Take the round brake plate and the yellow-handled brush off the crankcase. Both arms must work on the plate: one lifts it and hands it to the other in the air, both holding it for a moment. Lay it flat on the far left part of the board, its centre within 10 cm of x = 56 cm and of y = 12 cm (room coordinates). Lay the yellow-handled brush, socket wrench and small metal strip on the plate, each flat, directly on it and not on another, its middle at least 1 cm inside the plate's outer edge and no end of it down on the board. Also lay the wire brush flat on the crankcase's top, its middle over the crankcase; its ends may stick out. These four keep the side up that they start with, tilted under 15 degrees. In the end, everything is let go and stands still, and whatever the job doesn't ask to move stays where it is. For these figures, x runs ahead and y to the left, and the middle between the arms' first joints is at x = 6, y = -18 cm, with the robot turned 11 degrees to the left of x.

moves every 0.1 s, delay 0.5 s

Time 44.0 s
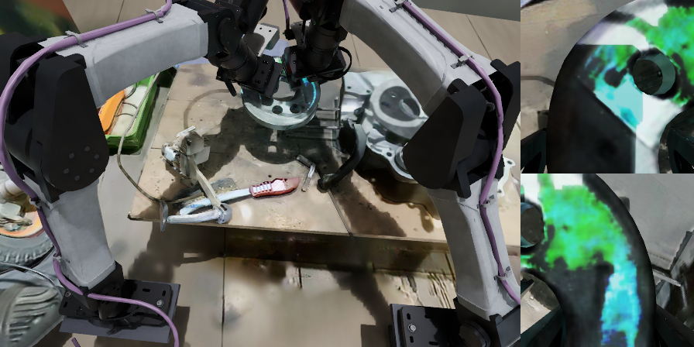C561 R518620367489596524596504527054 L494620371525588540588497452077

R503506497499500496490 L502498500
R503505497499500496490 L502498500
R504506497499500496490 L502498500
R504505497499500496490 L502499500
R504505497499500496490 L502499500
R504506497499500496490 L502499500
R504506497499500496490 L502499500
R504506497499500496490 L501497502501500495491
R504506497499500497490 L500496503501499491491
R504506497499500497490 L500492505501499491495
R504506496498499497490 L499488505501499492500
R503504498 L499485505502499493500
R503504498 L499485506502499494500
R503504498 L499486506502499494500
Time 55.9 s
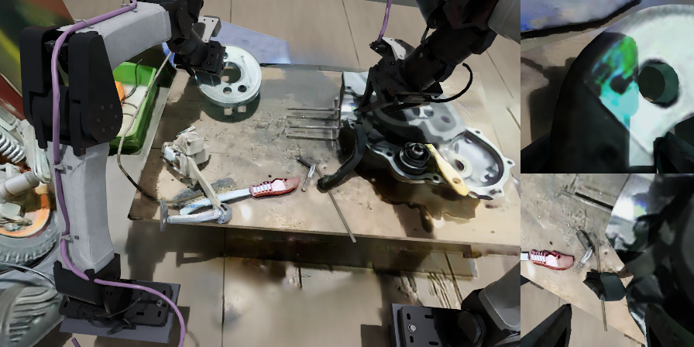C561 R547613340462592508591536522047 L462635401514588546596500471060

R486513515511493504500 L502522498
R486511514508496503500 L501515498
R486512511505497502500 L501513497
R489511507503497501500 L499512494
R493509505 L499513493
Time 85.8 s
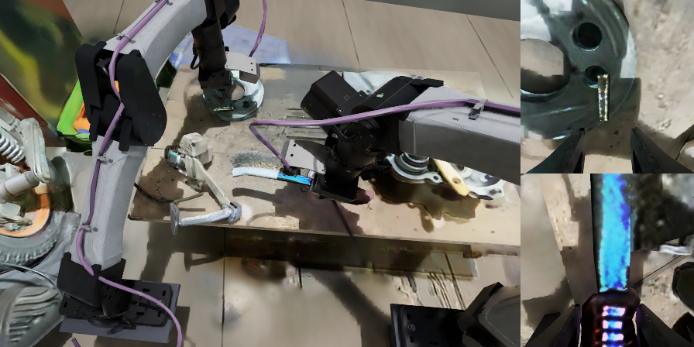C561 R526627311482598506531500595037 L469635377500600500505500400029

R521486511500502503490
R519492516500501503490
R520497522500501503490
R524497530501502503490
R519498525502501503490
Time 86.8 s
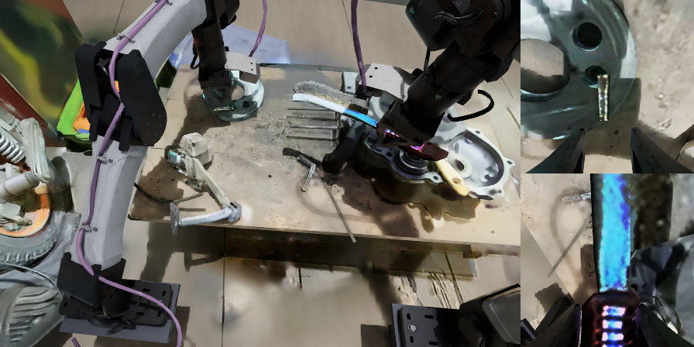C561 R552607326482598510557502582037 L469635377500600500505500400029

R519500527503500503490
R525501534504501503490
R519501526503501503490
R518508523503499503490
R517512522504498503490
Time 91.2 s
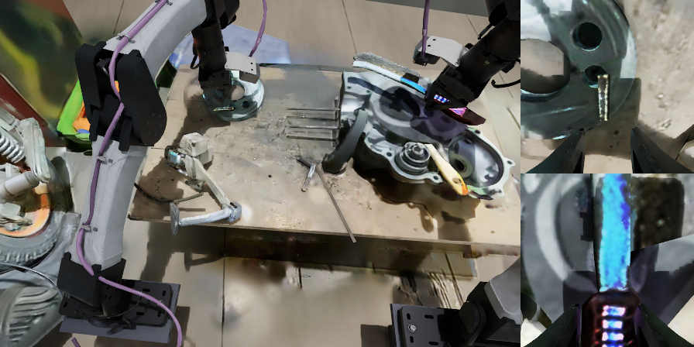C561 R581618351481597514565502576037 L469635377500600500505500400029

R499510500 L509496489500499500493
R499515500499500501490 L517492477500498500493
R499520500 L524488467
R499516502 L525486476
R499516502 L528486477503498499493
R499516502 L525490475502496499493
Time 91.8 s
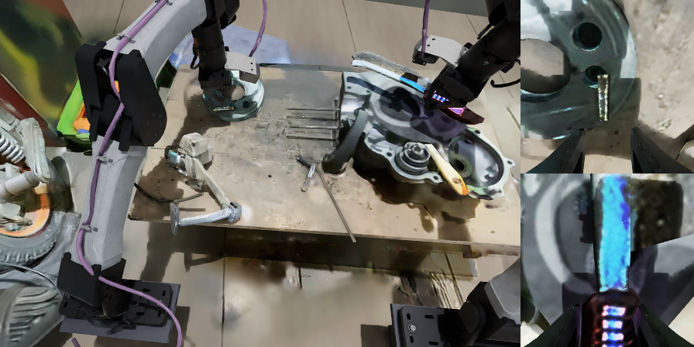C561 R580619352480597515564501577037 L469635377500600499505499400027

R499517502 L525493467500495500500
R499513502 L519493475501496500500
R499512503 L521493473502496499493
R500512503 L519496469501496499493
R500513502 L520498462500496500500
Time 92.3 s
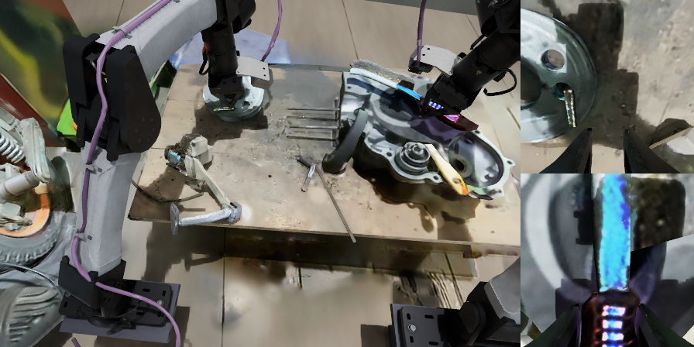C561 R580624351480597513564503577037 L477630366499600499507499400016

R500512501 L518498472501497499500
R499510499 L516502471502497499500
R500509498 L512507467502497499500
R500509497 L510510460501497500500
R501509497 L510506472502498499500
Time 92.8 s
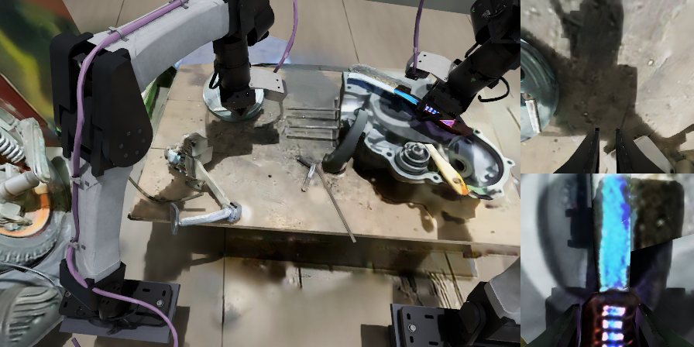C561 R580627352480597515564502577037 L484627353499600498510498401010

R501509497498500500518 L511507472503498498500
R501508497498500499518 L509511470503498498500
R500508497498500499515 L506515461
R500509497 L508511471
R501509497 L509512472502499499500
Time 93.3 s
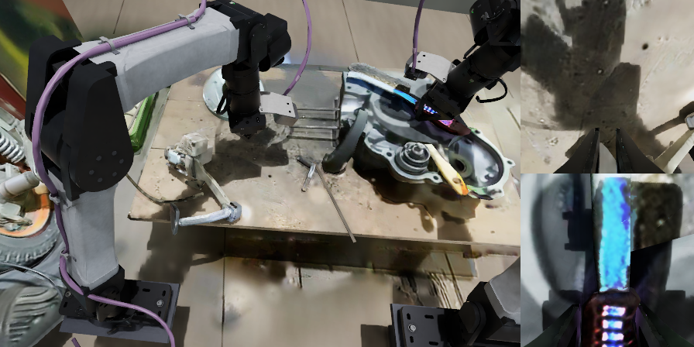C561 R580628352479597516564501577037 L488628339498600497511497401010

R501508497 L508514471502498499500
R502508497 L506518464
R502493495 L505525465502498499495
R502478493 L505532471502498498495
R502477494 L503528484502497498500
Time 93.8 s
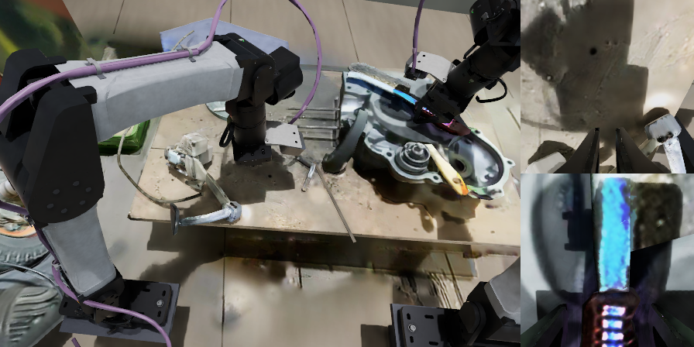C561 R580628352479597516564501577053 L490632325498600498510498401010

R503467492500501500500 L503529493503498498500
R503463486 L504531498503498497500
R502463486500502500500 L502529498
R503464476505506503500 L497524497
R504469464508510505500 L493520497
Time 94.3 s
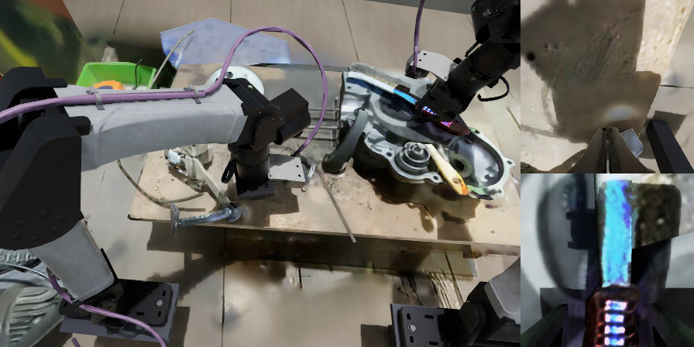C561 R580626352479597515564502577053 L490640312497600498511498401001

R503478466506510505500 L491518496
R503483468509513506500 L488513496
R502491470511515508500 L488507497
R503496461512517509500 L485505498
R504491462515518510500 L483503498
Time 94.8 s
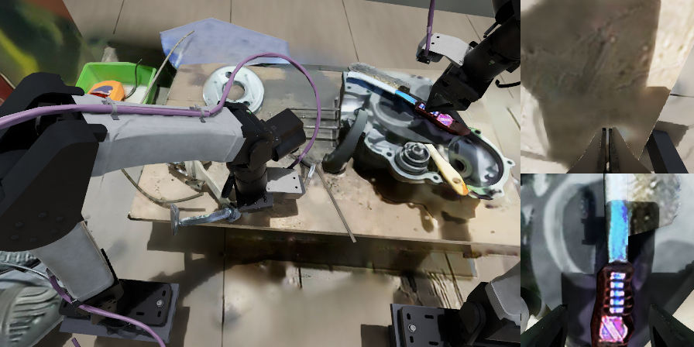C561 R581615346479596517567501575053 L490648311500600500513500401001

R504487467518519509500 L482503498
R503489467518518510500 L478505496500502502500
R503492467517518510500 L480506495500502504500
R503493466516518510500 L483507496500502505500
R501506475514516510500 L485508497500502506500
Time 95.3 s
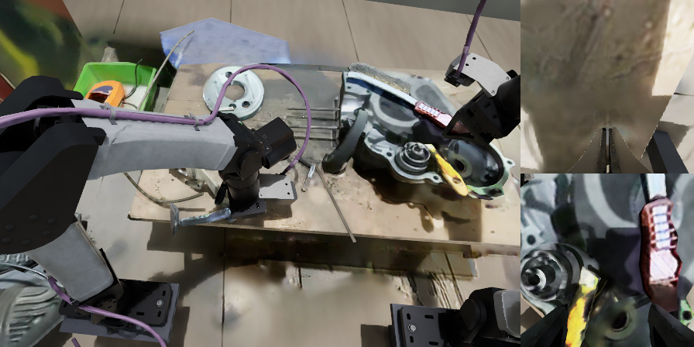C561 R583612328476592531579501561053 L486650310501600500514500401001

R498518483513514509500 L485508497500502506500
R497517495509509507500 L493497498500502506500
R499507503507505504500 L501487499500502506500
R502495510506503502500 L509476507501506502507
R502495508505502501500 L517472514502511498507
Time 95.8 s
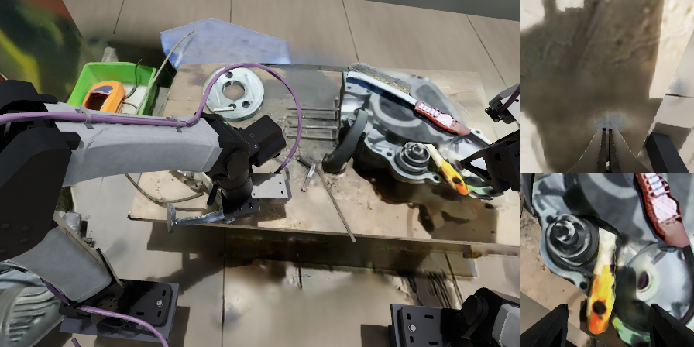C561 R584610311478581554592499540053 L484649309505600500513499401001

R501496506504501501500 L511483509501511499505
R501497505504501500500 L510486510500515497509
R501497505504501500500 L510487512500518495509
R502498504503501500500 L515483519501522492512
R501498504503501500500 L520482523502524490508
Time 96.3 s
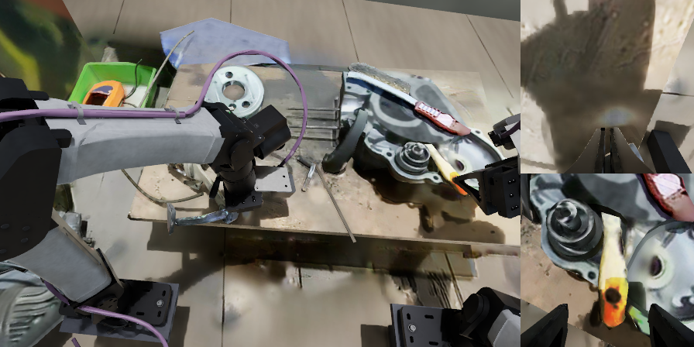C561 R583615309477578559594502533053 L488642312506600502511501401006

R501498504503501500500 L522485522501526490510
R501498504503501500500 L523491521500527491507
R501498504503501500500 L523499521500528492508
R501498504503501500500 L523504521500528492505
R501498503 L523509522501528492506
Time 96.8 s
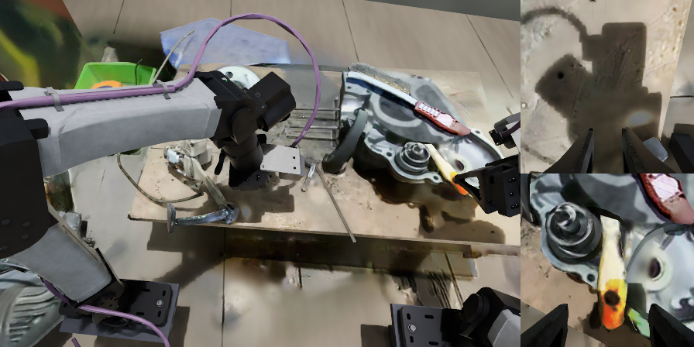C561 R583615309477577559594502533053 L492633319515599503495504400020

R501499502 L523511523501529492500
R501499502 L524513523501529492506
L523514521501527493500
L518514512500522495500
L514519504499517496500
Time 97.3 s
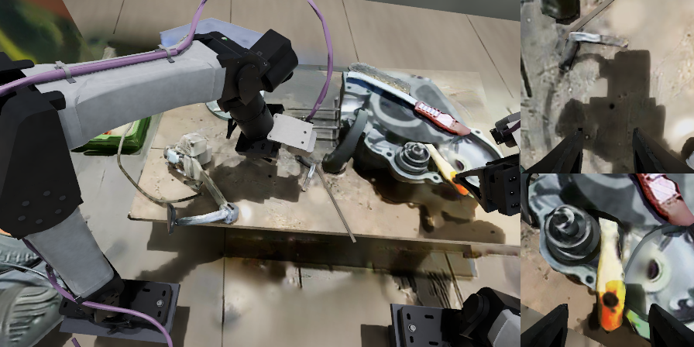C561 R584614309478577560595502532053 L502627331530595500466511407034

L511523499498513498500
L510525499498510499500
L509524501498508499500
L509521501499506498500
L510519502499505498500
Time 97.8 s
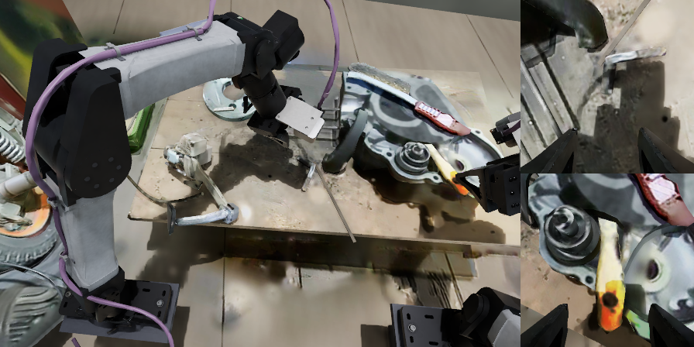C561 R584614309478577560595502532053 L509628340538593495445518419039

L510519502499505498500
L510521502499505498500
L509521502499505499500
L508517501499504499500
L507514500499503499500
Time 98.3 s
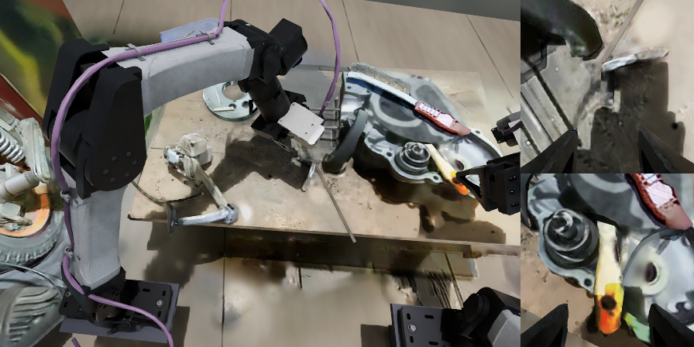C561 R584614310478576562595501532053 L511633341538592491438518424039

L506512499499503499500
L506512499499503499500
L505512499499503499500
L505512499
L505512498
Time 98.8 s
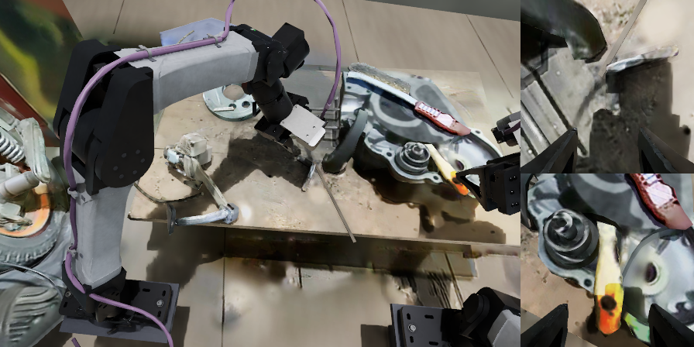C561 R584614310478576562595501532053 L512635342539592490436519425039

L505512498
L505512498
L505512498
L505512498
L505512498
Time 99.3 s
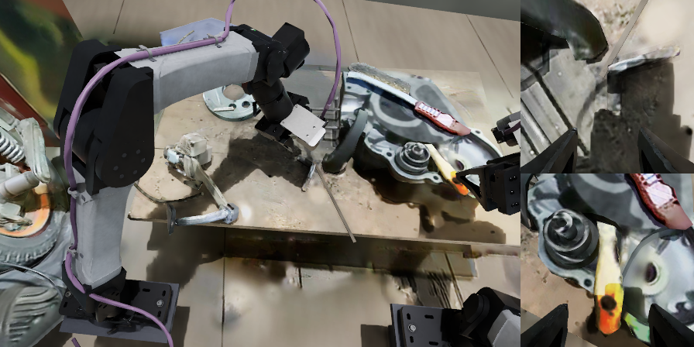C561 R584614310478576562595501532053 L513636342539591490436520426039

L505512498
L504511499
L502508499
L501504500
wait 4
L503511498497501497500
L505521498494501495500
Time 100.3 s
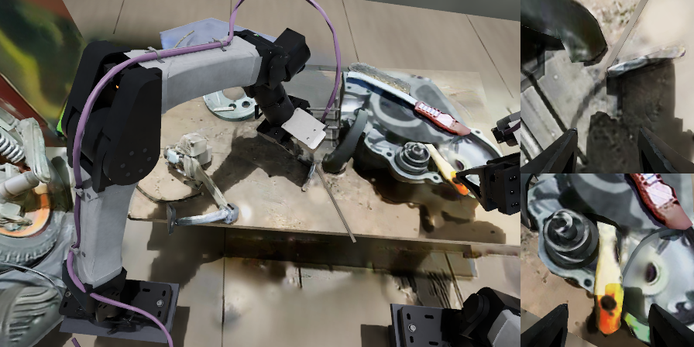C561 R584614310478576562595501532053 L514638342539591489435519426039

R499511503 L507529497493502494500
R498522505500502500500 L505533495493502495500
R498528508 L504528496495501496500
R499525512502502499500 L504522497498500497500
R502516516503502498500 L505517498
R502513517503502497500 L504518497
R502512516503502497500 L503519497
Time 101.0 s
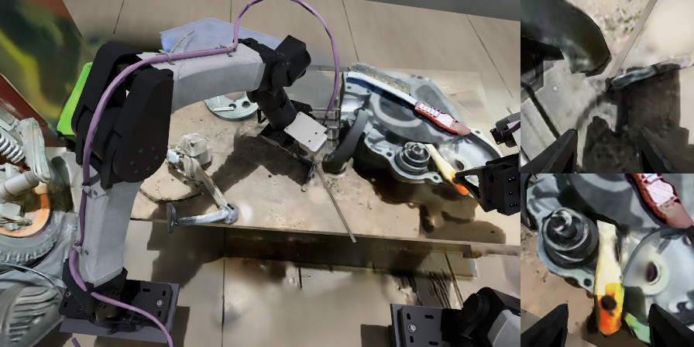C561 R584616310478576561595502532053 L516643341543589484434519427039

R502512514503502497500 L502520496
R504508511503502498500 L501516495
R504502509503501498500 L499516495497499502500
R503499506502501498500 L497516494497499503500
R503499504 L496516494497499504500
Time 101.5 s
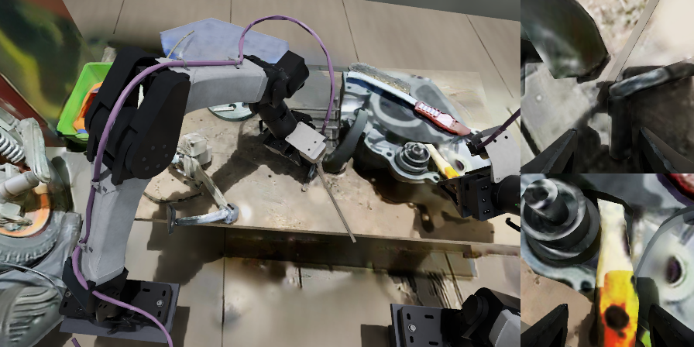C561 R582627312477577560595504531053 L518651342547587483435521427039

R503500503501501498460 L495516494497499504460
R502500503500501498460 L495516494497499504460
R505501503500502497472 L496514495498499504482
R506504502499503497479 L494514494498499504485
R506504502499503497479 L494514494498499504485
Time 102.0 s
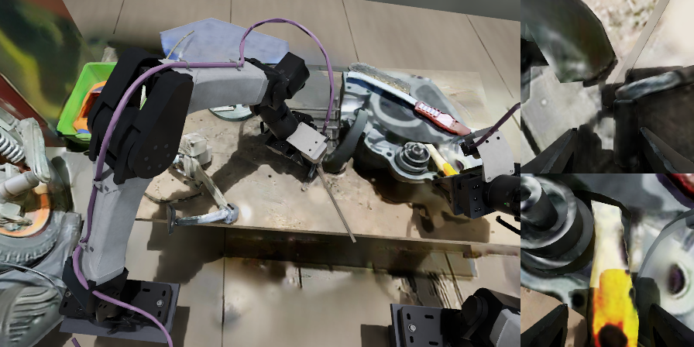C561 R582629314478576562595503530053 L519651342549586483435523428039

R505503502499503498479 L494514494498499504485
R505503502499502498490 L494514494498499505490
R505503503499502498490 L494514494498499505490
R510492501499502497490 L494500494498499504490
R516481500499502497490 L494486494498499504490
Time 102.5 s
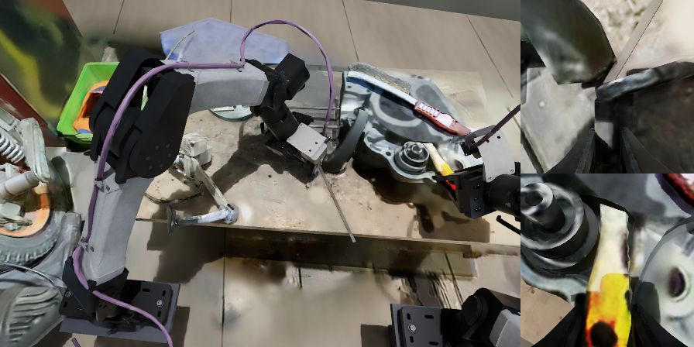C561 R581628314476574563595503532031 L519652342549585483435523428015

R517465499499502497490 L487468495498499504490
R514450500 L482448497499499504490
R496447506500497498490 L470436509500495502490
R481451510499496499490 L463426522503493499490
R480471507497497500490 L468438523504493498490
R478486511497501500490 L469456525503492498490
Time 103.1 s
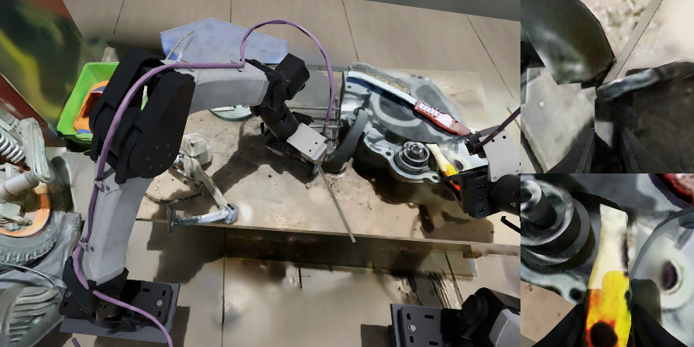C561 R585625313480575562596503527031 L518652341548586481435520427015

R477497516497504500490 L472473523502492499490
R470497524498503499490 L471479525501491499490
R481492524501505499490 L479478521502493499490
R484486530504507498490 L476478527503491498490
R480483534506507498490 L475480528503491499490
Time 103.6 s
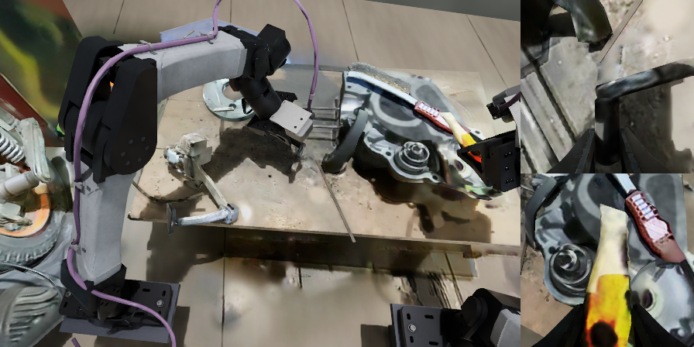C561 R580609317478574563595501532031 L507637348547587485441518421015

R471483538507505498490 L471483531502489499490
R479484532507505499490 L477484525502491499490
R481484533507506499490 L476488527501490500490
R477482535508506499490 L475492526500490500490
R468483539507505499490 L471492531499488500490
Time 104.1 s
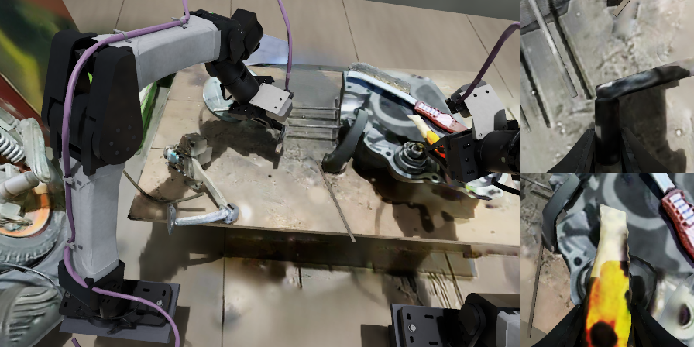C561 R568612322476579556594504534031 L498635356548587489449518416015

R476483533507504500490 L477492524499490500490
R478484534508505500490 L474491526499489500490
R475485535508505500490 L474490526499489500490
R466486538507504500490 L470490530499487500490
R474486532507503500490 L477491522499490500490
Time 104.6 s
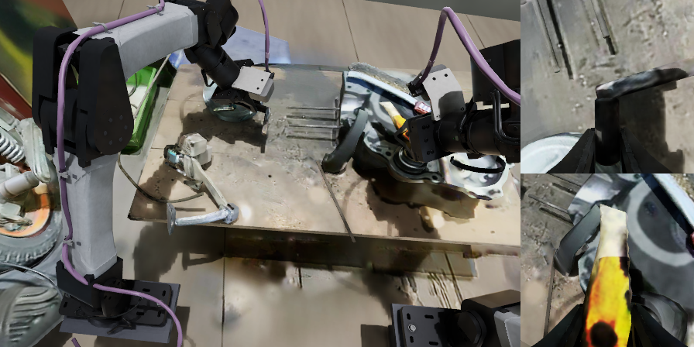C561 R556612330477580556594503534031 L488633368550587497460520411015

R476487533507504501490 L473492523499489500490
R475489534507504500490 L473492525499488501490
R467492539507503500490 L470491531499487500490
R474492532507503500490 L476492523499489500490
R475493532507503501490 L473496522498490501490
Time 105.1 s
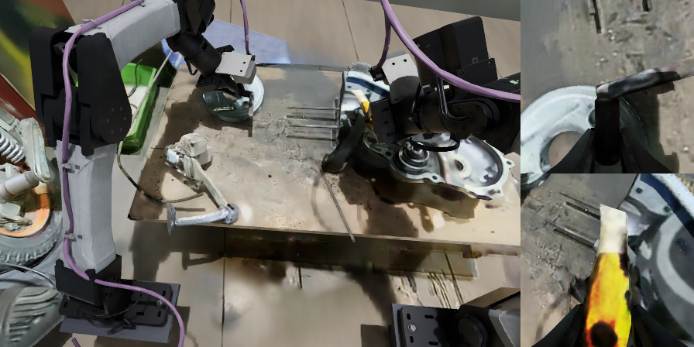C561 R545613339478580556594503533031 L478633379550586504472520406015

R474494535507503501490 L473500522498490501490
R468496539507503501490 L472502528499490500490
R465500540507502501490 L471509526500492500490
R466502540507503500490 L471513524502493499490
R468501539507503500490 L474514521503495499490
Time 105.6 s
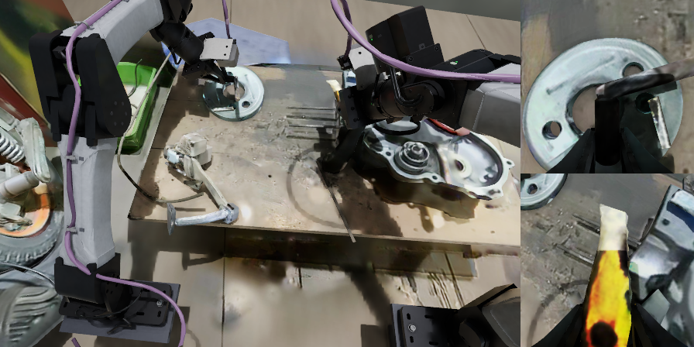C561 R536615347479580556595502532031 L468633389549586509484520403015

R468502540507503501490 L485506514504497499490
R468503539506503501490 L494498511504499499490
R468504538506502501490 L499491507504500499490
R467506538506502500490 L500489505504500499490
R468507536506502500490 L500490504503500499490
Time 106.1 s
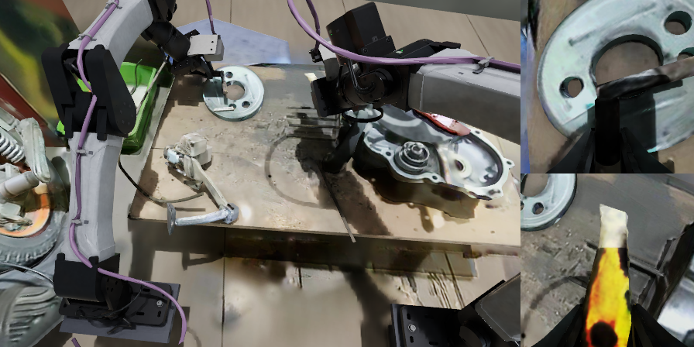C561 R524620359479579557595502532031 L458640399548587514493519402015

R469507535506502500490 L500490504503500499490
R478503526505502500490 L500490503
R482502522504502499490 L500490503
R484500519504503499490 L500490503
R484501519504502499490 L500490503
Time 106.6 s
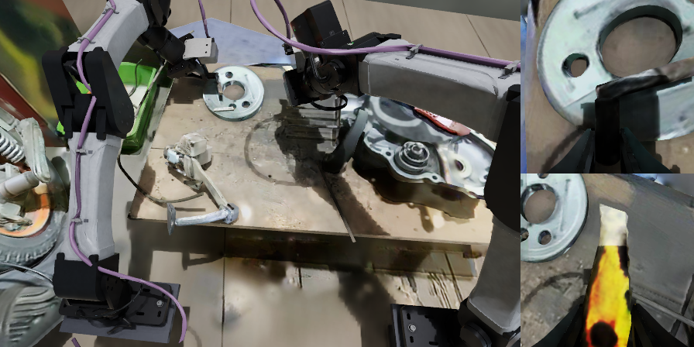C561 R513626371479578558595502532031 L456642401548586516495521402015

R486504515503502499490 L501490503
R488506513502502498490 L501490503
R490504512502502498490 L501490503
R490503511502502498490 L501490503
R491502510502502498490 L501490503
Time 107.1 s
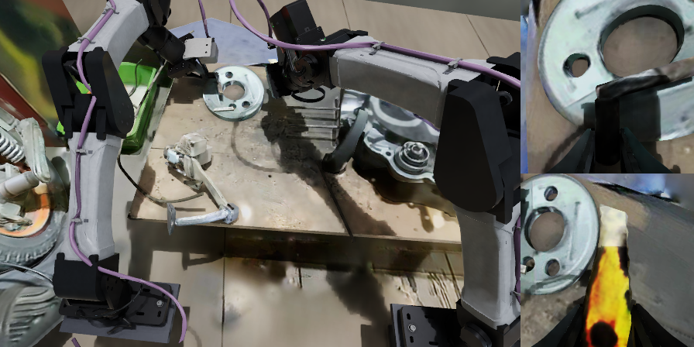C561 R505628379478577560595503531031 L456642401548586516495521402015

R490503510502502498490 L501491502
R491503509502502498490 L501491502
R494503507502502498490 L501491502
R496502505503502498490 L501491502
R497500505503502498490 L501491502
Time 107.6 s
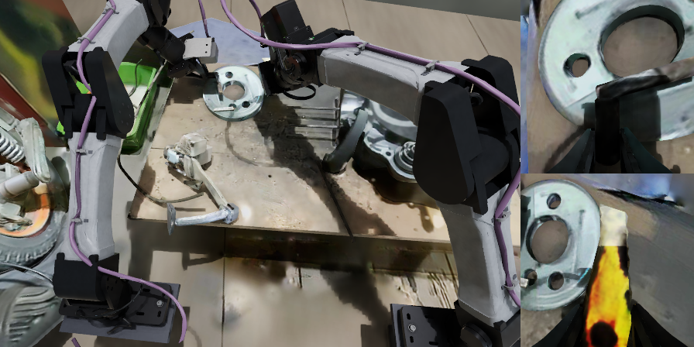C561 R502630382478577560595503531031 L456642401548586516495521402015

R496500505503501498490 L501491502
R496500505503501499490 L501491502
R496500505503501499490 L500491502
R496500505503501499490 L500491502
R496500505503501499490 L501491502
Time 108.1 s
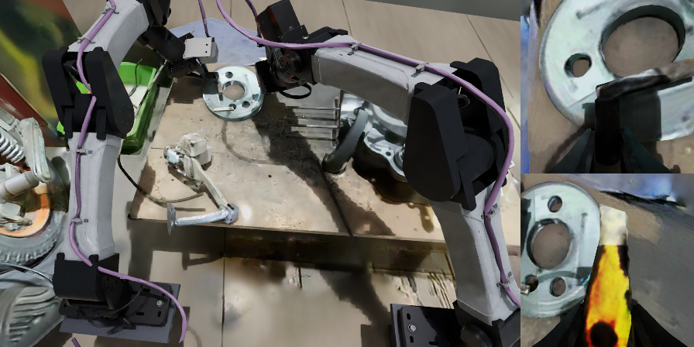C561 R501631383478577560595503531031 L456641401548586516495521402015

R496500505503501499490 L501491502
R496500505503501499490 L501491502
R496499505 L501491502
R497496504 L501491502
R498494504 L501491502
R498494504 L501491502
R498494504 L501492501
R498494504 L501492501
R498494504 L501492501
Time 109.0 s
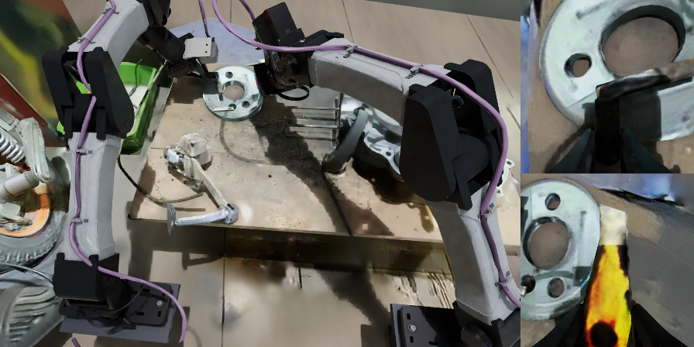C561 R501633383480577560595501530031 L456641401548586516495521402015

R498495503 L501492501
R499497502 L501492501
L501492501
L501492501
L501492501
L501492501
L501492501
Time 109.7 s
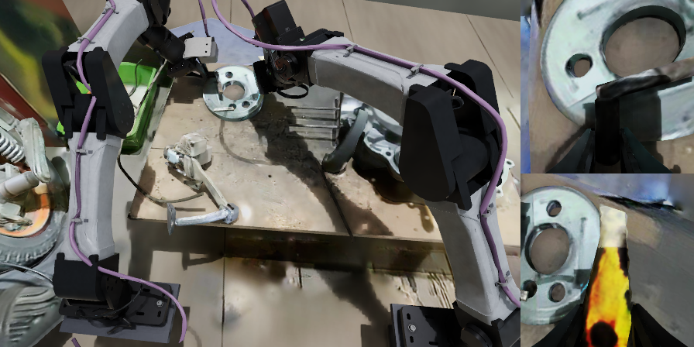C561 R500631384480576562595501530031 L456641401548586516495521402015

L501492501
R491508507 L502500502
R482517514 L503509503501501500490
R477526517 L503514502
R477534514497500498490 L502519500
R484536508496501497490 L502523499497501501490
R489534506496501498490 L502521498495501501490
R497532500496501498490 L502514500496501501490
R500529499497501498490 L501510496496501501490
R503524498497501498490 L501506493496501501520
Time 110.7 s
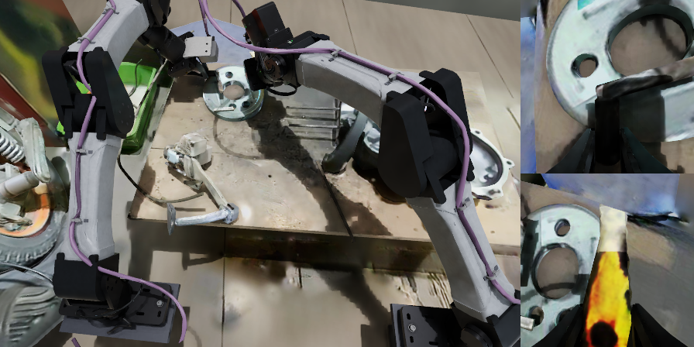C561 R493636391478573564595502531031 L456643403548586518494523403015

R502521499 L501505493497501501520
R502517498 L501504495498500500517
R502513498 L501505495
R502510498499500499519 L496492490
R502510497498500499519 L490477485
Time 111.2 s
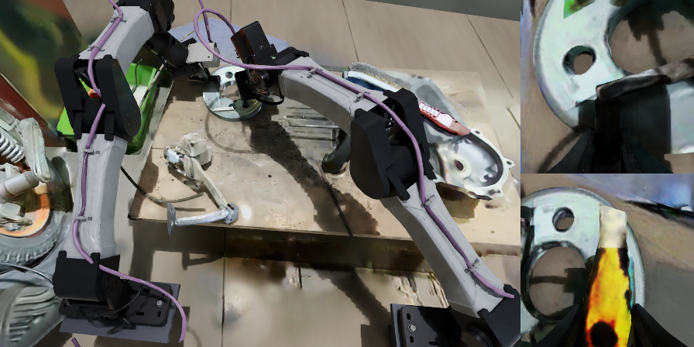C561 R489646394479575563595501530031 L456647404548586516494521402017

R503511496498500499516 L488472483
R504512495497500498500 L484462481
R504513495497500498500 L478457479
R504512495497500498500 L475457476
R508498486497500498500 L467454469
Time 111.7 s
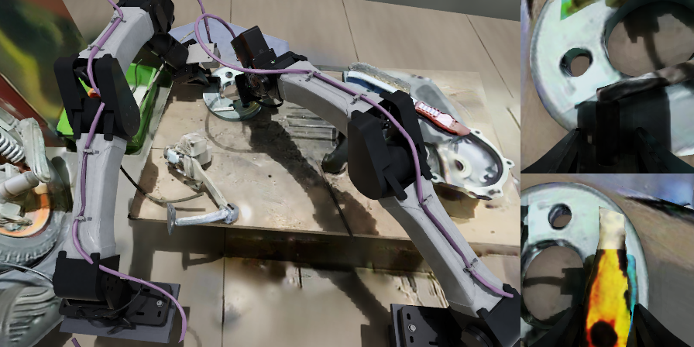C561 R489647394479574564595501530048 L457647402549586514494520402034

R512485478497500498500 L462453459
R517468468497500498500 L458452451
R517448466 L456449450
R518442468 L471465463
R520445470503501503500 L487481475498503500500
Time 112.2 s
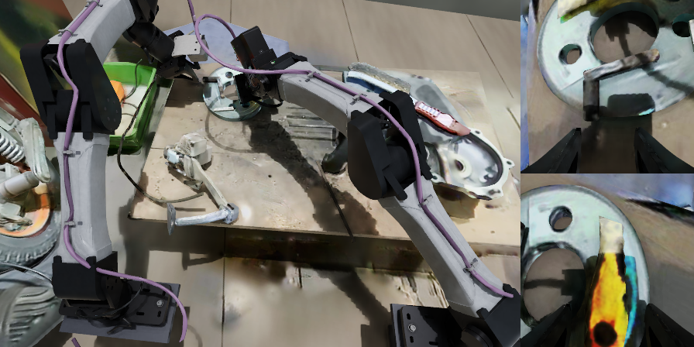C561 R489649394479574564595501530048 L449634396549586516494521402034

R522456470502501502500 L499497485497503500500
R525465469 L505503488495503500500
R526469468 L504503490496502500500
R527469467 L504503490496501500500
R527466467 L503503492497501500500
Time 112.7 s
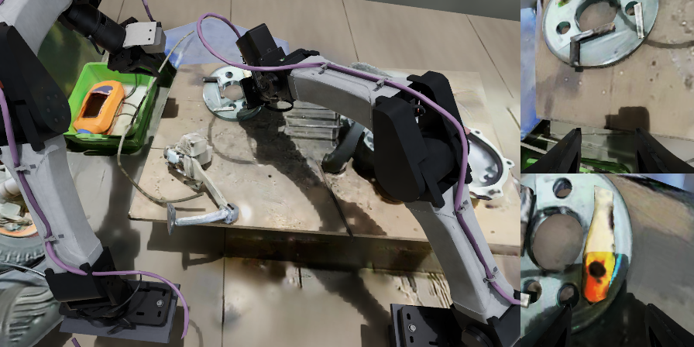C561 R495637382480577561595500531049 L433617384548586519496524403034

R527465467 L503503492497501500500
R526468468 L503503492497501500500
R521477476 L503503492497501500500
R520483478 L503503492497501500500
R519489478 L503502493497501500500
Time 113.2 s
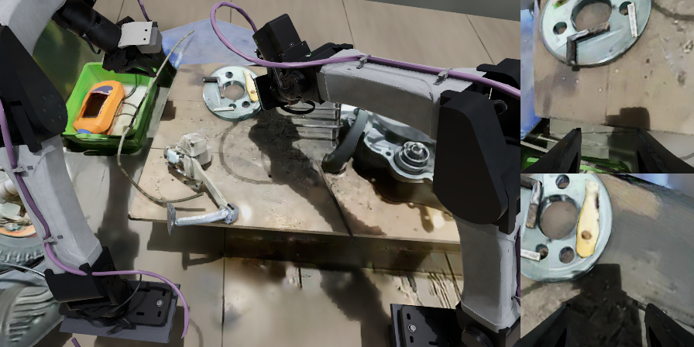C561 R504627370481577561595500530049 L434617383548586517494523403034

R520492477 L502500494
R519490479 L501499496
R518491481 L500499497
R517494482 L500499498
R516497483497501498500 L499499498
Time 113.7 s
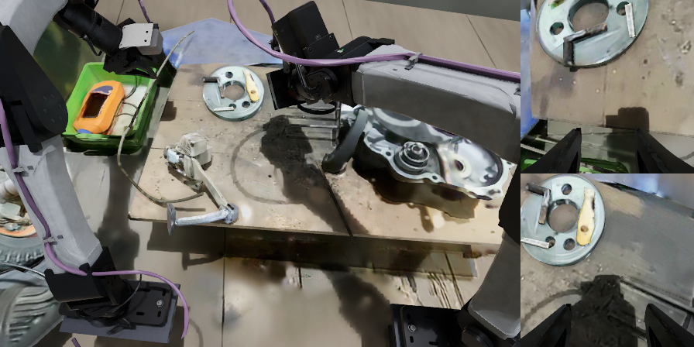C561 R509617362479574563595501530049 L434618382548586516494521402034

R516497483497501498500 L499499498
R516497483497501498500 L500498498
R516496483497500499500 L499499499
R514497486 L499499499
R512500488497500499500
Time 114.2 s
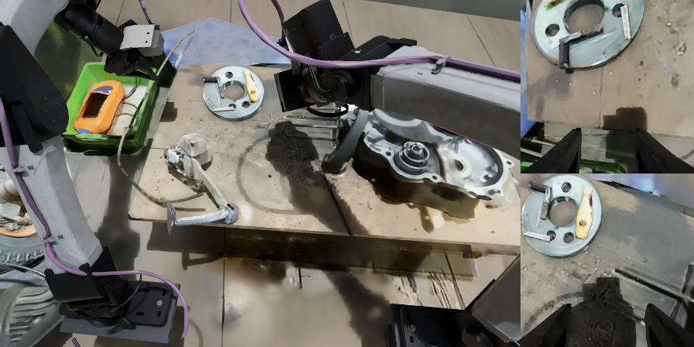C561 R512613358479574564595501530049 L434618381548586515493520402034

R511502489497500498500 L499498499
R510503489497500498500
R511503489497500498500
R511503490497500498500
R511503490497500498500
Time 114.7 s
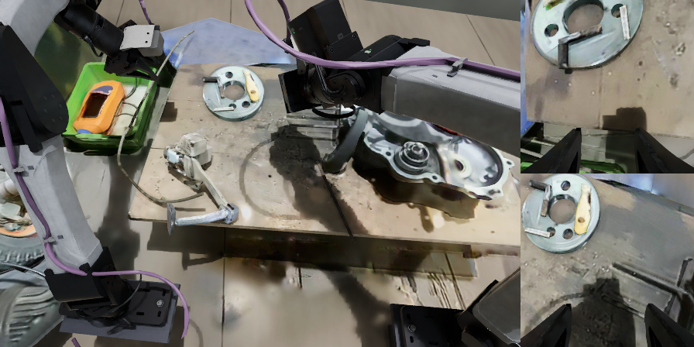C561 R514611356479574564595501530049 L434618381548586515493520402034

R511503490497500498500
R511503490497500498500
R511503490497500498500
R508501491
R505499494
R503499497
R502501499
R501502499
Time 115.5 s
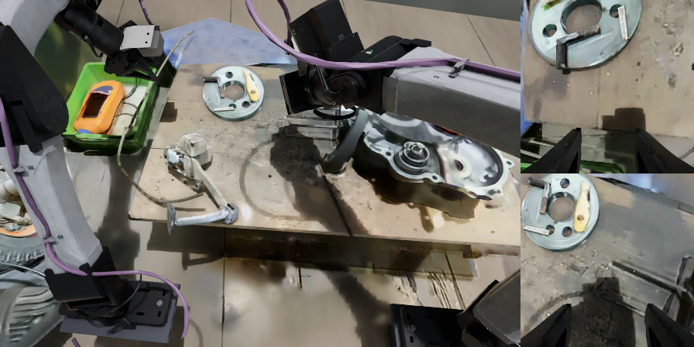C561 R515612355480575563595501530049 L434618381548586514493519402034

hold
hold
hold
hold
hold
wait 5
